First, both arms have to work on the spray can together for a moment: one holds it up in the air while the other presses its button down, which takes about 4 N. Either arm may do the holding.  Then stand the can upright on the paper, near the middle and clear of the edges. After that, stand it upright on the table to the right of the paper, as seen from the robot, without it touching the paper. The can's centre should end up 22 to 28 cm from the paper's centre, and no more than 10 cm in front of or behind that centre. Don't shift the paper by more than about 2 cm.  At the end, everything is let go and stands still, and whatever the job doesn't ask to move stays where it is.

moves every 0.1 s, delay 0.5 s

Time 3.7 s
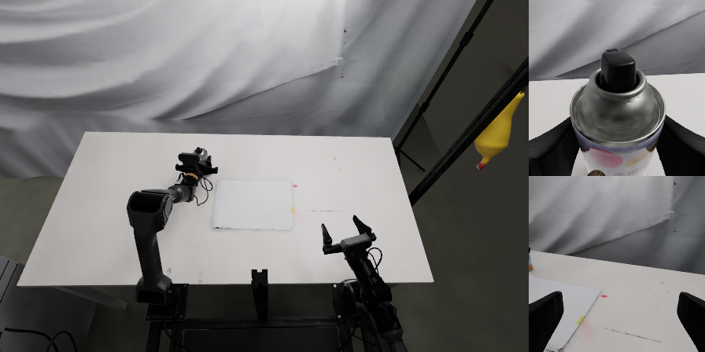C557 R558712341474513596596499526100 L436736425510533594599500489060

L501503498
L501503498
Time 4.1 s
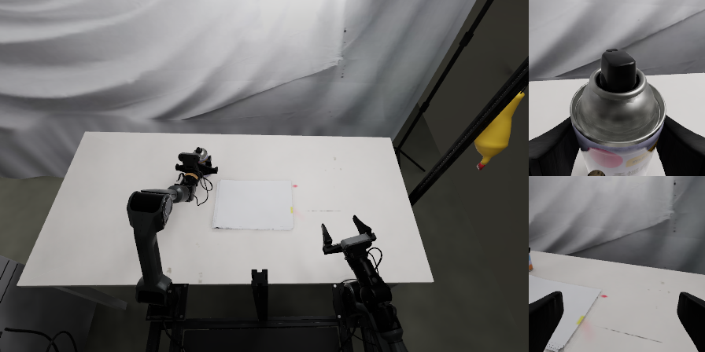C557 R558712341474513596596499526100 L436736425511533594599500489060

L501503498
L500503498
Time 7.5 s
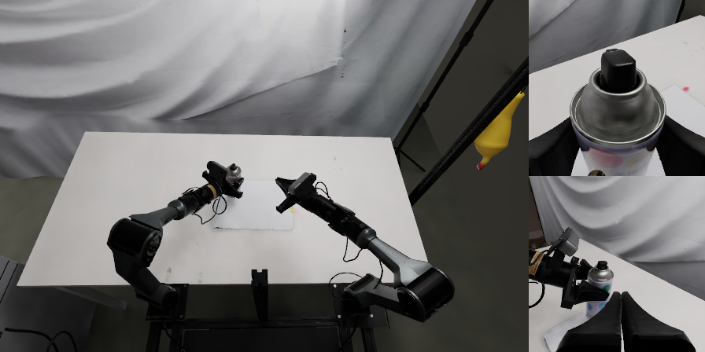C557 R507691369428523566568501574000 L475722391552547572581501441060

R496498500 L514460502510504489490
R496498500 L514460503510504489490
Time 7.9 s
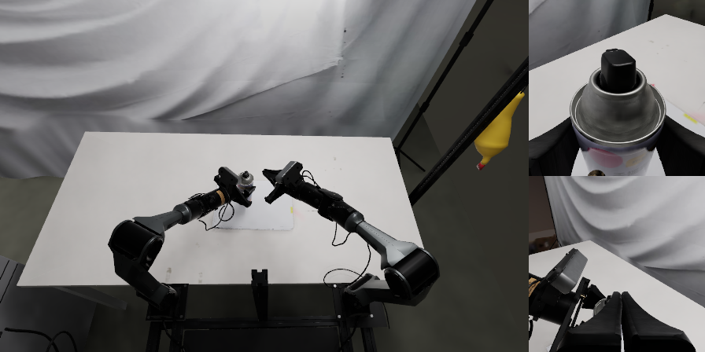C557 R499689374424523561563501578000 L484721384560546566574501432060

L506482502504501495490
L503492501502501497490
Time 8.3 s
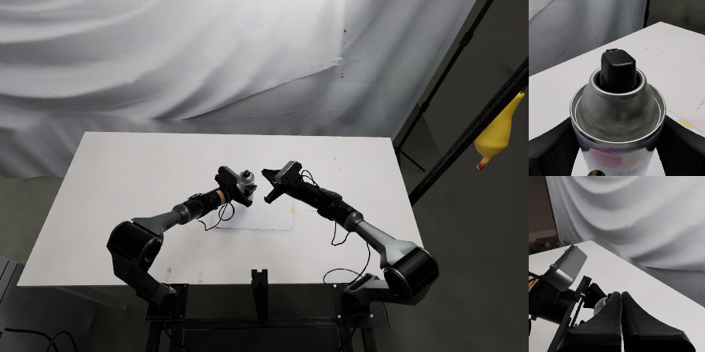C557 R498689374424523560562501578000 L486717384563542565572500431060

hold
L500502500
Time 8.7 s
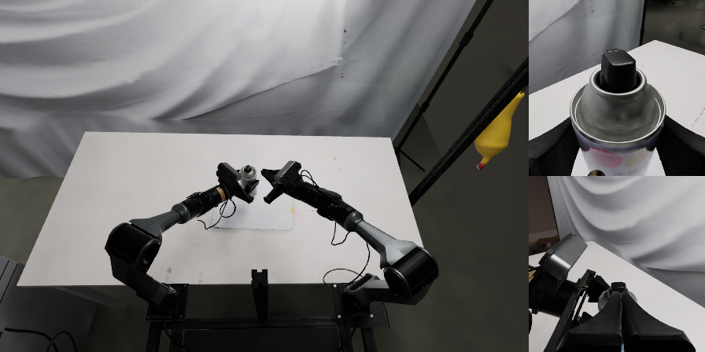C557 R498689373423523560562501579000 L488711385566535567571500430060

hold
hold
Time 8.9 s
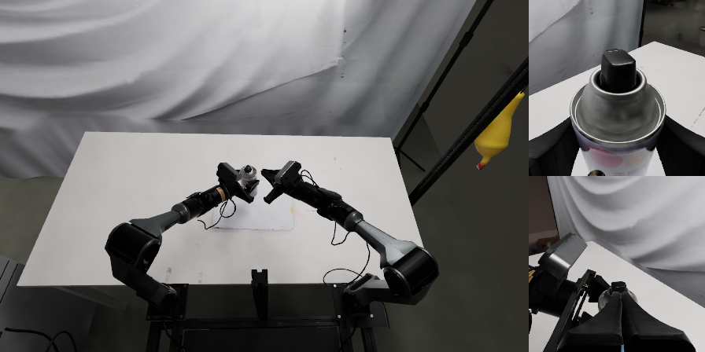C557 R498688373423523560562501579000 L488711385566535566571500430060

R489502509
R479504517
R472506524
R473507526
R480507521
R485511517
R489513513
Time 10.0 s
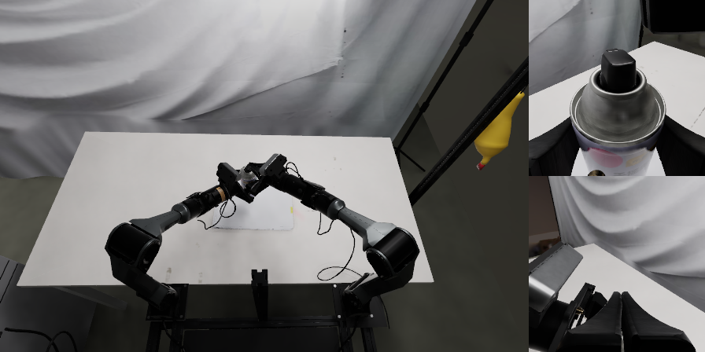C557 R487690381422522559561502580000 L488711385566535566571500430060

R500510500
R501513500
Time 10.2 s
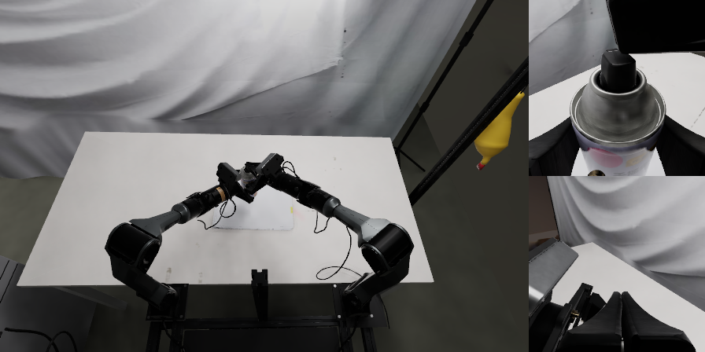C557 R485693383423523559561502579000 L488711385566535566571500430060

R501516499
R502519499
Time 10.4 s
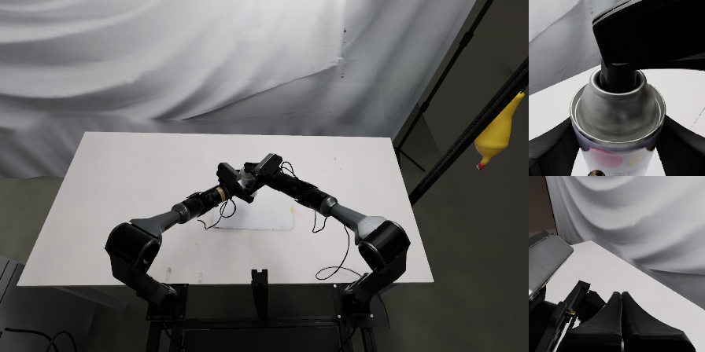C557 R484694384423523560561502579000 L488711385566535566571500430060

R502520499498501498500
R502519500497501497500
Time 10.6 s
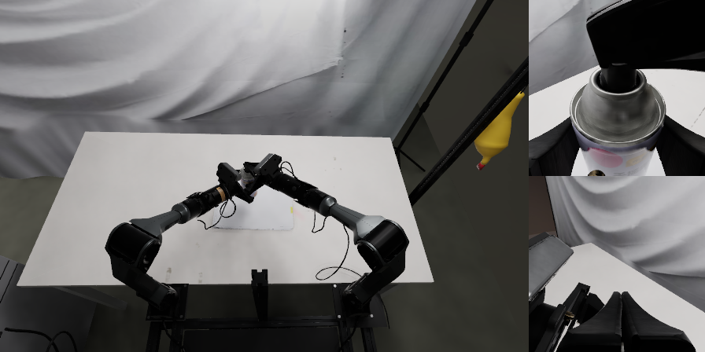C557 R484694385423522560561501579000 L488711385566535566571500430060

R502518500497501497500
R502518500497500497500
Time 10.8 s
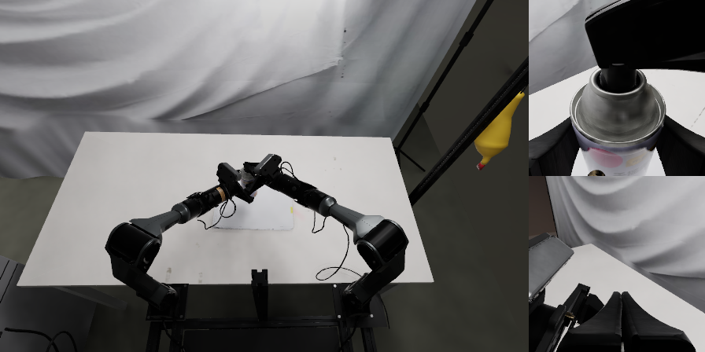C557 R483694385423521560561501579000 L488711385566535566571500430060

R502518500497500497500
R503518500497501496500
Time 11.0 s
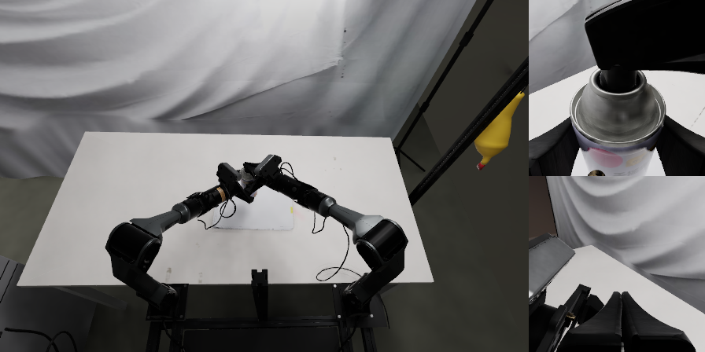C557 R483694384422520560561501579000 L488712385566535566571500430060

R503516500497501496500 L500498500
R503515500497501496500 L501497500
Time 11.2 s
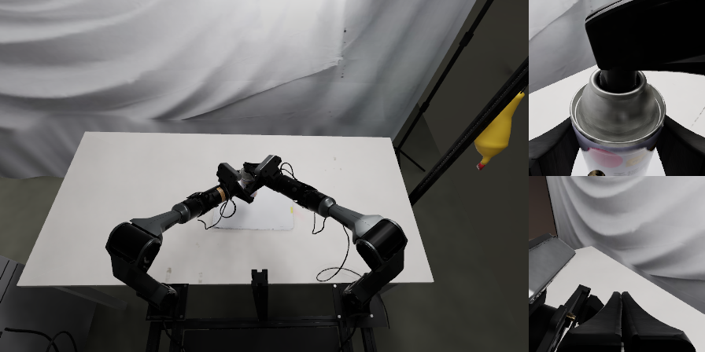C557 R483695384422519560561501579000 L488712385566535566571500430060

R503513500497501497500 L501496501
R503511501498501497500 L501496501
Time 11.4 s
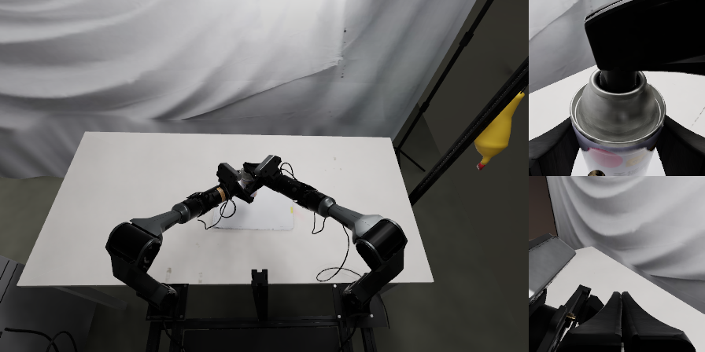C557 R483695384422519560561502579000 L488712385566536566571500430060

R502508501 L501496501
R502507501 L501495501
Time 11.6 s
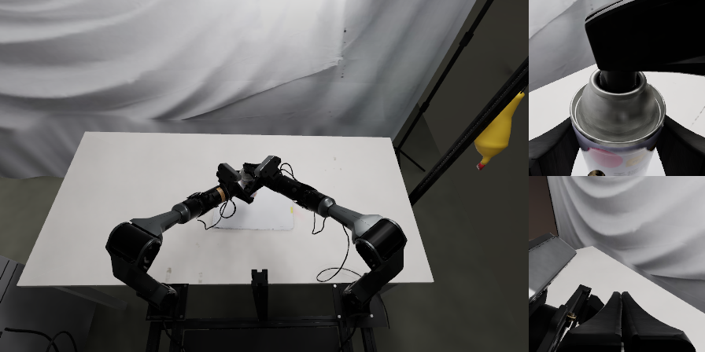C557 R483695384422519559561502579000 L488713385566536566571499430060

R502506501 L501495501
R501505500 L501495500
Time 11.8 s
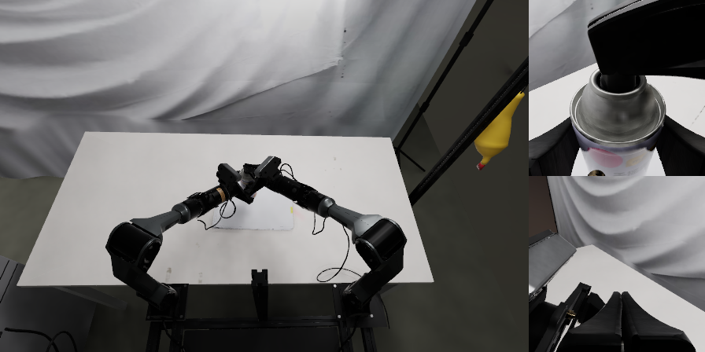C557 R483696384422520559561502579000 L488713385566536566571499430060

R501505500 L501495501
R501505501 L501496501
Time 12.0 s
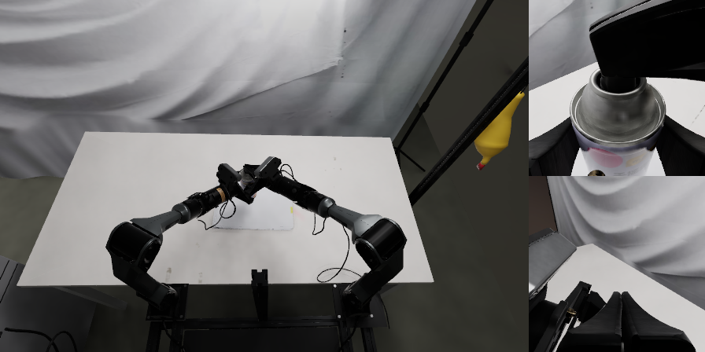C557 R483697384422520559561502579000 L488713385565537566571500430060

R501504500 L501496500
R501504500 L501495500
R501504500 L501495500
R501504500 L501496500
R501503500 L501496500
R501503500 L501496500
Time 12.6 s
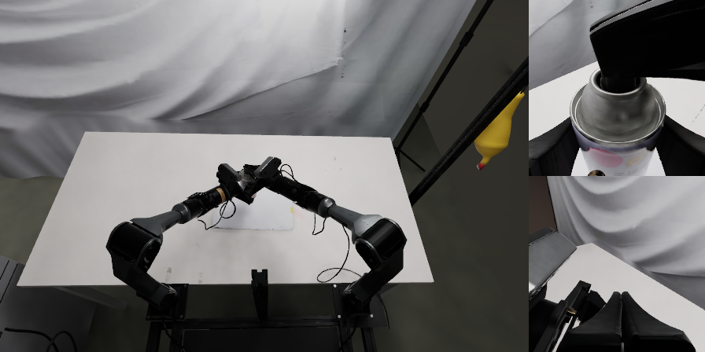C557 R483697384422521559561501579000 L488713385565537566571500430060

R501503500 L501497500
R501503500 L500497500
R501503500 L500497500
R501503500 L501497500
R500503500 L500497500
R500503500 L500497500
R501503500 L500497500
R501503500 L500498500
R501503500 L500498500
R501503500 L500498500
R501503500 L500498500
R500503500 L500498500
R500503500
R501503500
R501503500
R502487499
R504470497
R523475482
R541483466 L500502500
R546507462501499501540 L499508501498499502490
R540520466501498502540 L497515501496499504490
R528527474502497504540 L495521501494498505490
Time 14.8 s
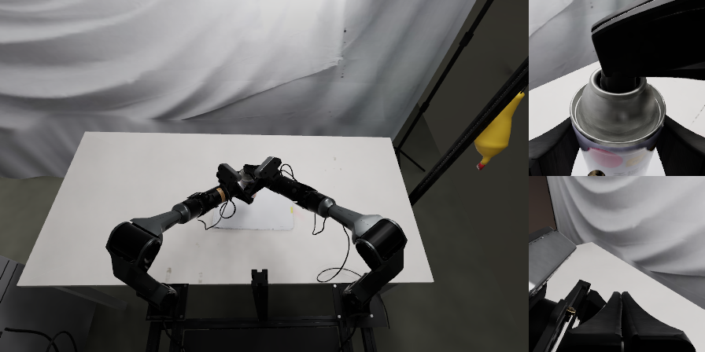C557 R484696384423522559561501579000 L488713385566536566571500430060

R518523481505496506540 L495523500494498505490
R509510489508496508540 L495536500495498505490
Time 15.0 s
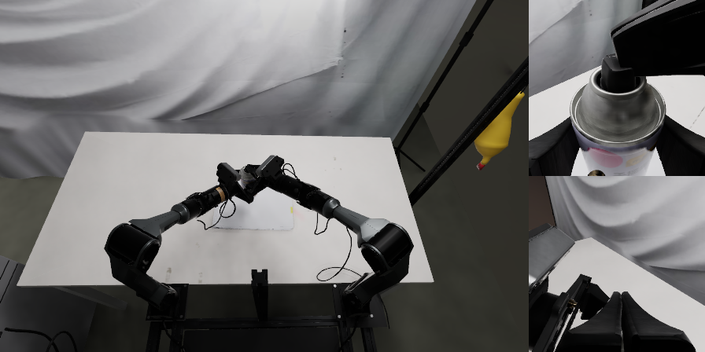C557 R488696381424527559562501578000 L488709385567533566570500429060

R505503495508497509540 L497549499496499505490
R498484502510498510523 L497559498497499504490
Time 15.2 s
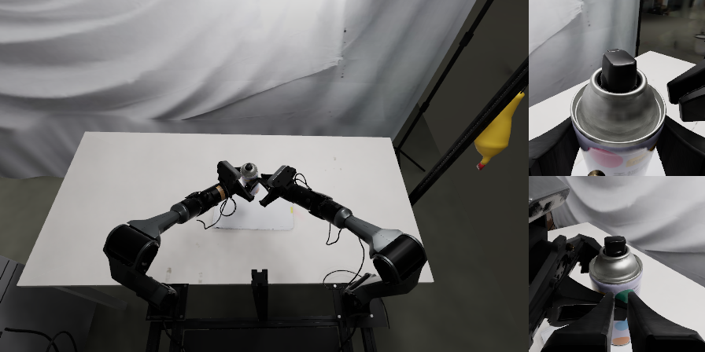C557 R498705375428535559564502577021 L489706385569529567569501428060

R492469507511498511509 L499561497
R489460510511499511500 L500552497
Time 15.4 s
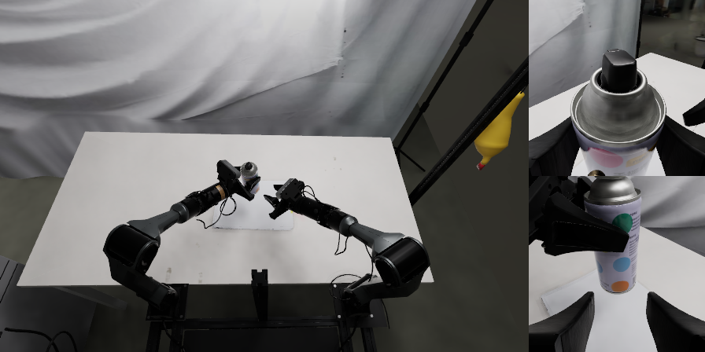C557 R505718369430542557564502577052 L489706385568529567570499429060

R489459511511499512500 L501543497
R489459510510499512500 L501530497
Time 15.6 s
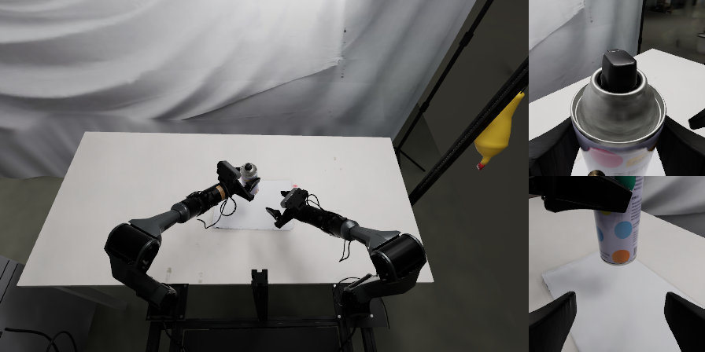C557 R509727366430545555563503578084 L489710386567532567571499429060

R489459510510498511500 L502522496
R490463509509499510500 L502513495
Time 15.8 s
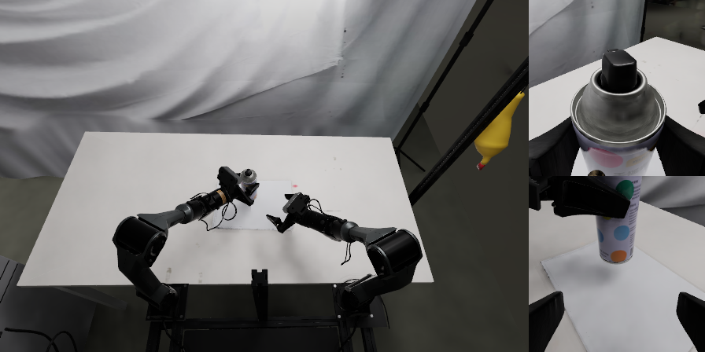C557 R510731365430546554562503578099 L488718386566535567571500430060

R492471506507499508500 L501508495
R495483502505499505500 L501508494499502500540
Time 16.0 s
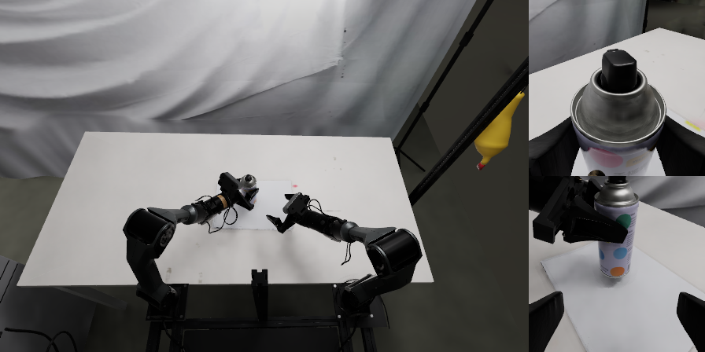C557 R510731365430546555562502578099 L487727386565536567572499431060

R497492500502499503500 L501507493499502500540
R499497500 L501509493499501501530
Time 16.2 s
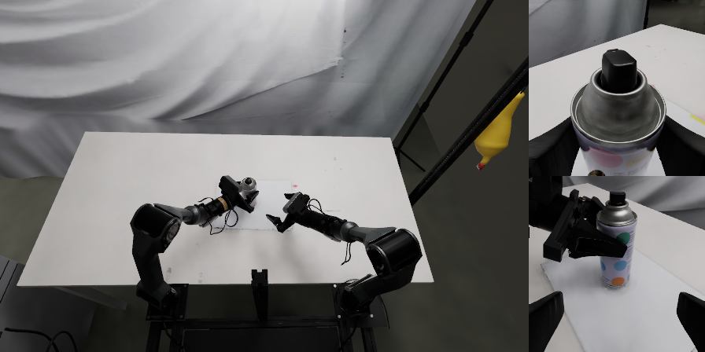C557 R510729365429543555562503578099 L487733386565536567572499431060

L500514492497501503510
L498515493497501504500
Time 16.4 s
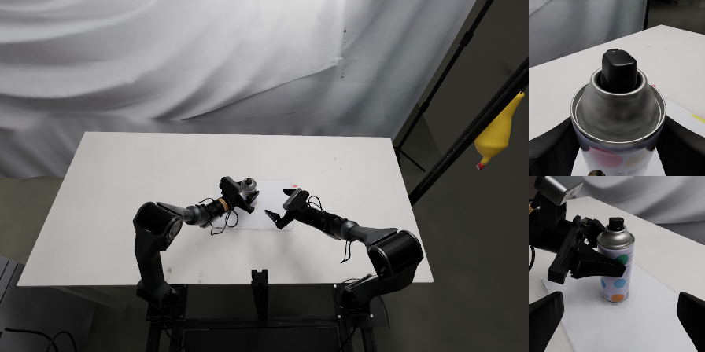C557 R509726367427539557562502578099 L487733386565535568572500431060

L498513494497501503500
L499511496497500503500
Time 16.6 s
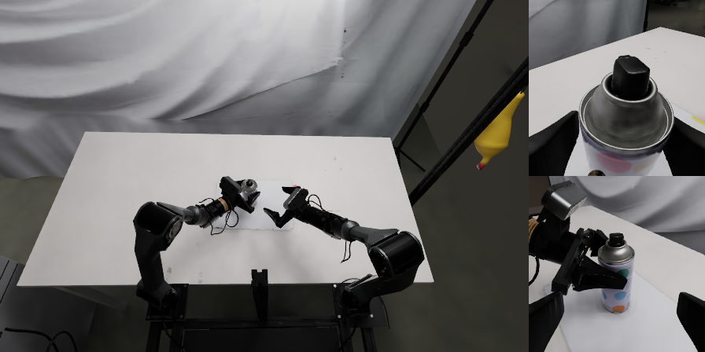C557 R507722367425534557561502579099 L488732387566532568572500430079

L499508497
L500505498
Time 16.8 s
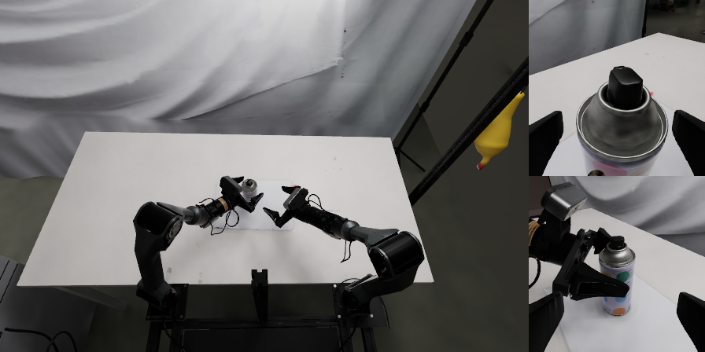C557 R507721367425533557561502579099 L488731387567531568572500430099

L499503499
L499502500
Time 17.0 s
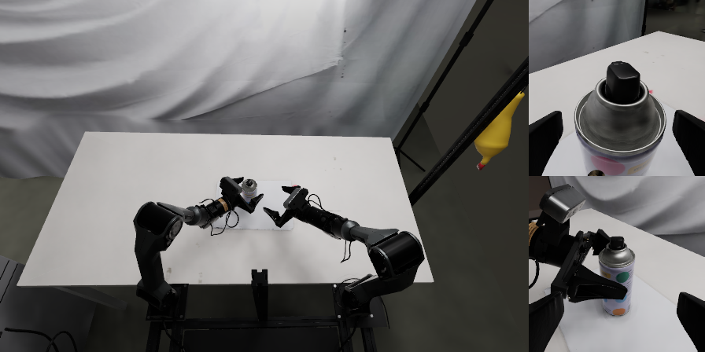C557 R507721367425533557561502579099 L488732386567531568571500430099

hold
hold
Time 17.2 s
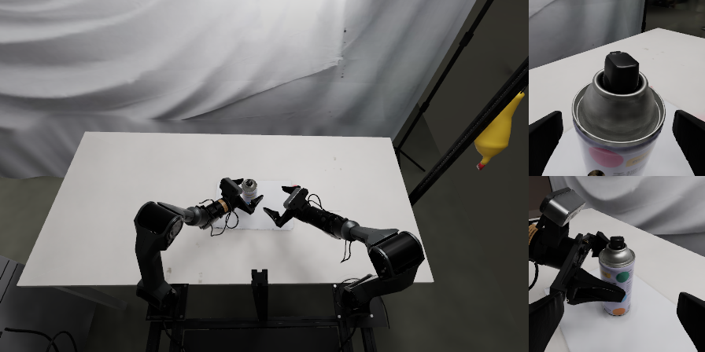C557 R507721367425533557561502579099 L488734385566533567571500430099

hold
hold
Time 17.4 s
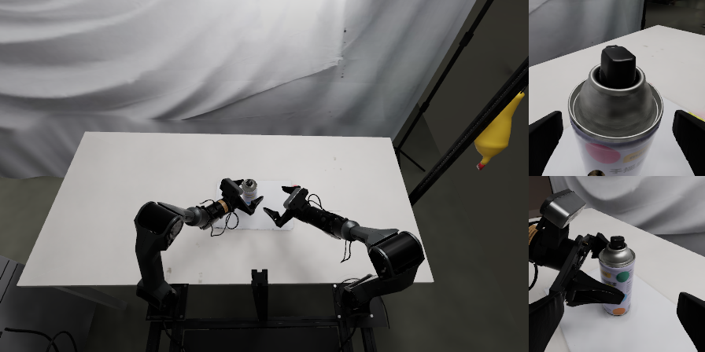C557 R507721367425533557561502579099 L488734385566534567571500430099

L489494490
L478488479
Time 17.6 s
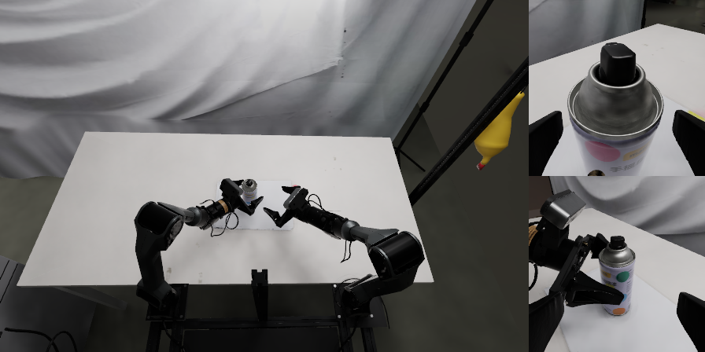C557 R507721367425533557561502579099 L488735385566535567571500430099

L466479467
L459470461
R488508509 L457464459502501498500
R476516518 L458462458502501498500
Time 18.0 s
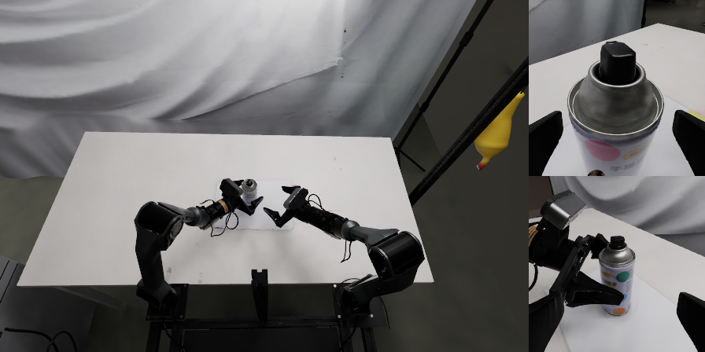C557 R507721367425533557561502579099 L487735384566535567571500430099

R468522524 L464467463
R467523525 L470474468
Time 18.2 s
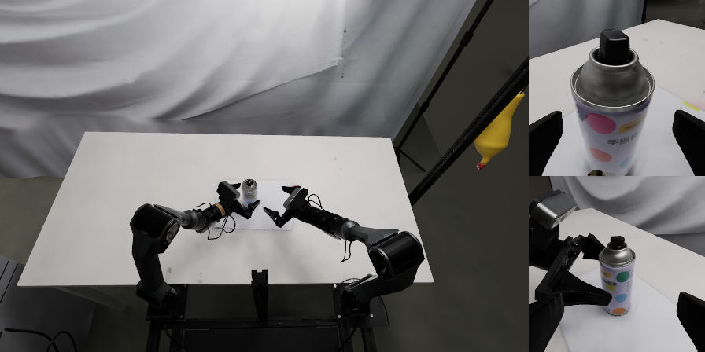C557 R507721367425533557561502579099 L484734380565537566572499430099

R478516516 L482484480
R488509507 L491492490
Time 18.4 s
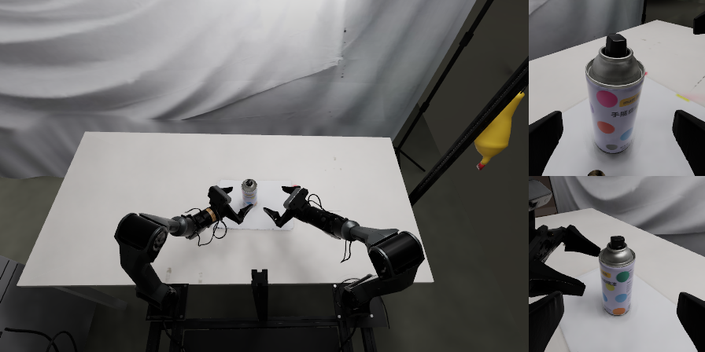C557 R507721368425533557561502579099 L476730373565536567572500430099

R495505501 L497497497
R497504500 L498497500
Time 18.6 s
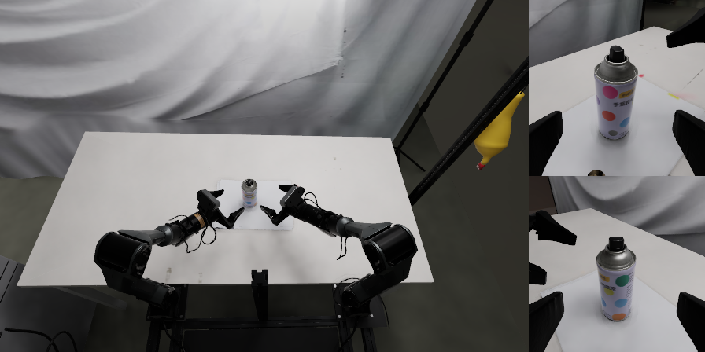C557 R503724371425533557561503579099 L470723367566534567572500430099

R498504499 L498497500
R498504499 L498497500
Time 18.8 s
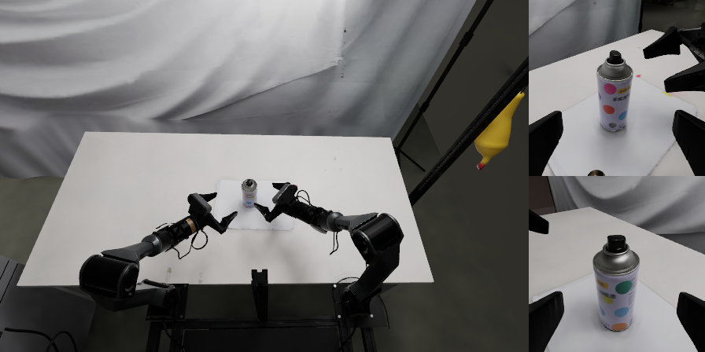C557 R498727375425533557561503579099 L465719361566534567571500430099

R498504499 L499498500
R499503499
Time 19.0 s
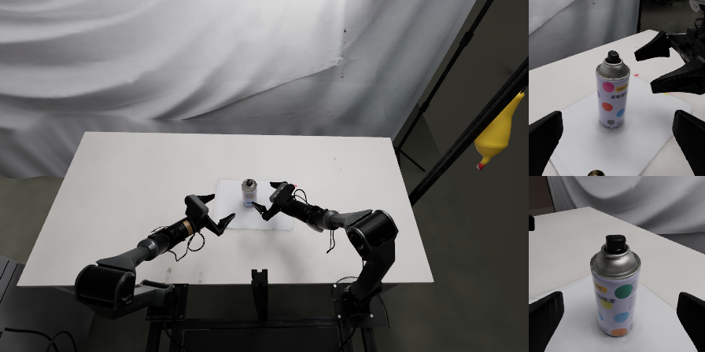C557 R497728376425533558562503579099 L464718360566534566571500429099

hold
hold
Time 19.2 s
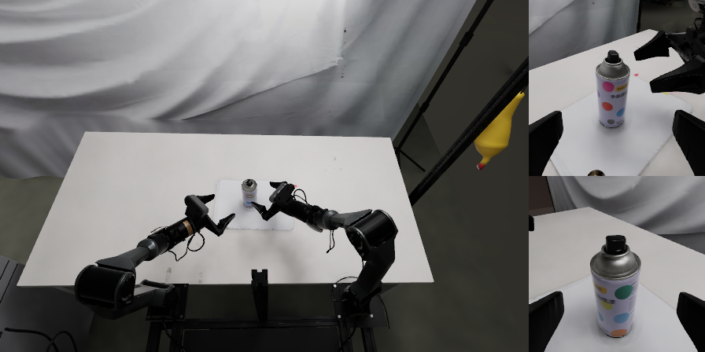C557 R497728376425533558562502579099 L464718360566534566571500429099

hold
R490505508
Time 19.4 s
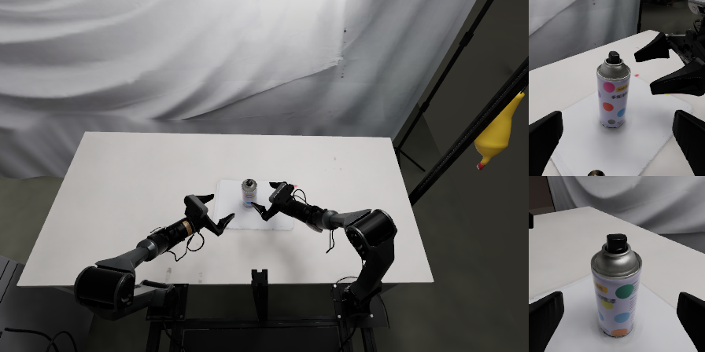C557 R496729376425533557561502579099 L464718360566534567571500430099

R479511516
R471514523
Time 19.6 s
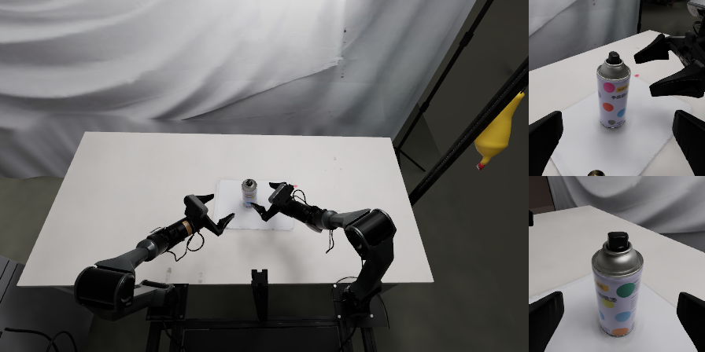C557 R496729376425533557561502579099 L464718360566534567571500430099

R469515525
R474514521
R481512517
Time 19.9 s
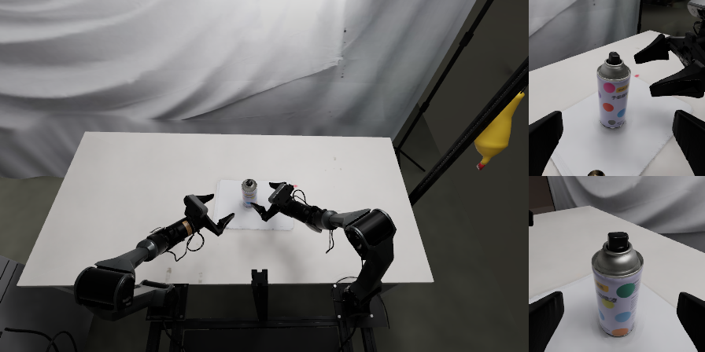C557 R496729376425533557561502579099 L464717360566534567571500430099

R490508510499501498460
R496505505499501498460
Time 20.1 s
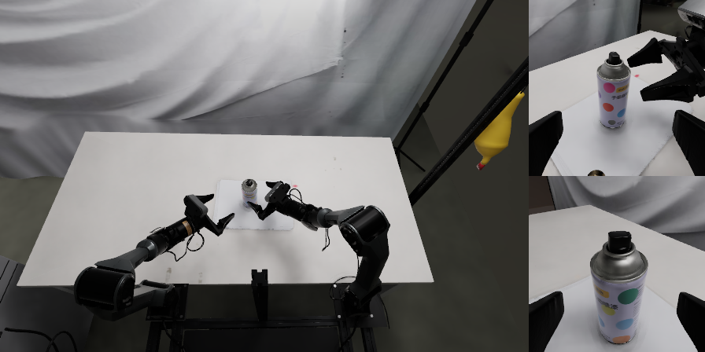C557 R492731379425533557561502579099 L464717360566534567571500430099

R500503502499501499460
R501502501500500499479
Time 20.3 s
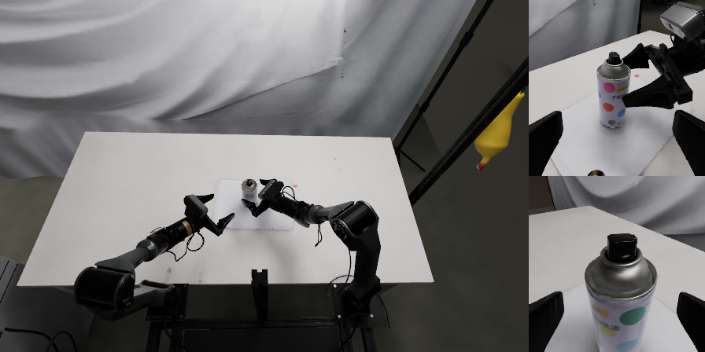C557 R486733383425532557561502579099 L464717360566534567571500430099

R501502500500500499486
R501502500500500499486
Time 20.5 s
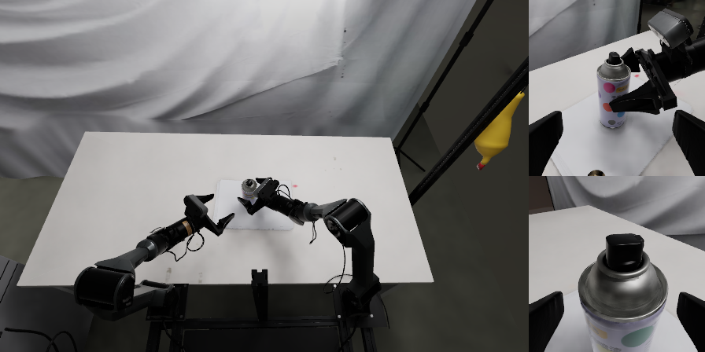C557 R483735385425532557561502579092 L464717360566534567571500430099

R501502500500500499486
hold
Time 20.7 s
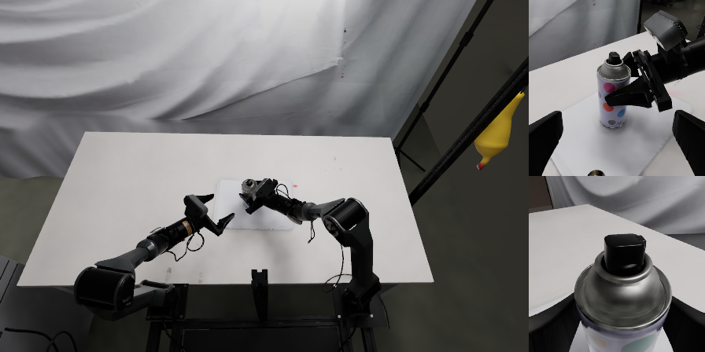C557 R482736386425533557561502579063 L464717360566534567571500430099

hold
hold
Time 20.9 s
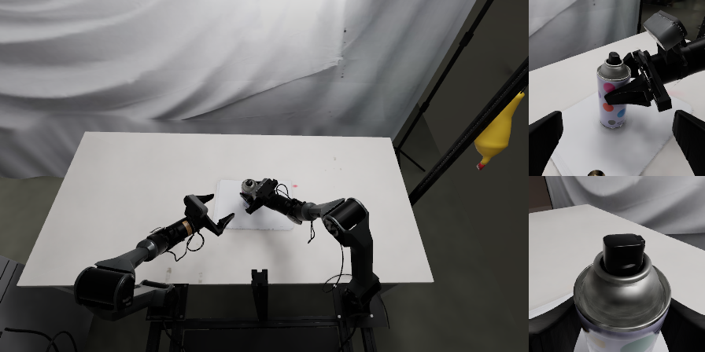C557 R482736386425533558562502579060 L464717360566534567571500430099

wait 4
R501485500
R501469500
R510449500499503500490
R517429502501505503490
R535428504503511506490
R552437506505515508490
R566457506505519507490
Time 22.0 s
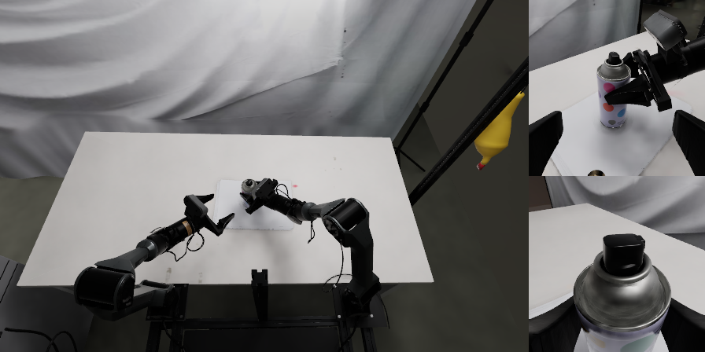C557 R483736386426535557562501579060 L464717360566534567571500430099

R573472505504520506490
R574477505504521506490
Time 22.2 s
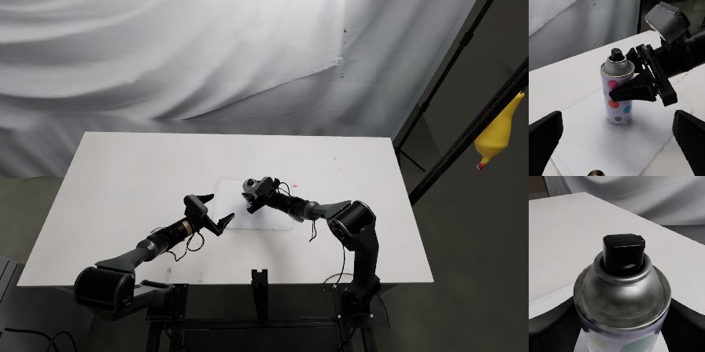C557 R485733385429541557563500578060 L464717360566534567571500430099

R573477505505521506490
R572475506506521506490
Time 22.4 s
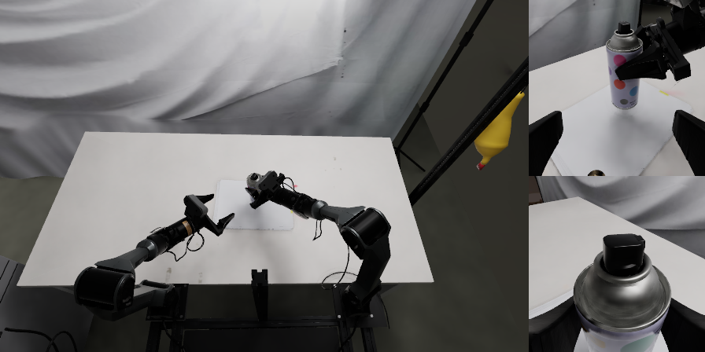C557 R489725385431541560565500576060 L464717360566534567571500430099

R572475506507520506490
R570484506507520505490
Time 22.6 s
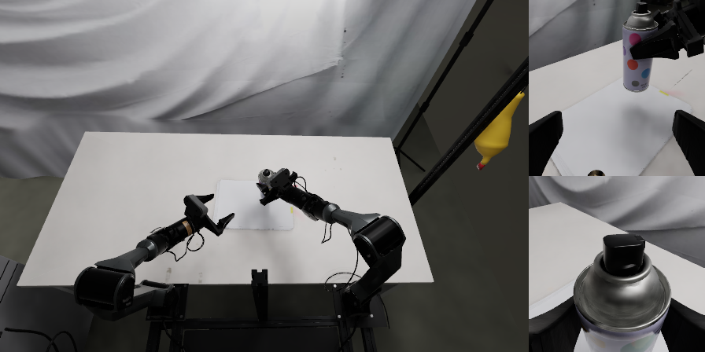C557 R503720386439540568574500567060 L464717360566534567571500430099

R568493505508519505490
R548504505508514505490
